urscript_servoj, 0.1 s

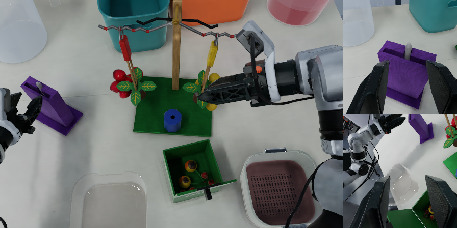R joints -100 -65 51 37 55 78 85, 320 -112 274, 13 90 -42, 66 -39 -63, 39. L joints -37 40 13 -6 -31 59 -15, 410 227 155, 91 -22 -36, -23 -97 0, 40. Camera 80 -32 682, 45 -4 -89, -9 -100 0
servoj([-1.7452, -1.1288, 0.8938, 0.6510, 0.9648, 1.3576, 1.4922]) # right
rq_move(135) # right
servoj([-0.6493, 0.6985, 0.2355, -0.1023, -0.5382, 1.0316, -0.2658]) # left
rq_move(130) # left

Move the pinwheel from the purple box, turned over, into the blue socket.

servoj([-1.7377, -1.1250, 0.9022, 0.6569, 0.9760, 1.3629, 1.4870]) # right
rq_move(138) # right
servoj([-0.6517, 0.7011, 0.2379, -0.1082, -0.5422, 1.0324, -0.2738]) # left
rq_move(126) # left
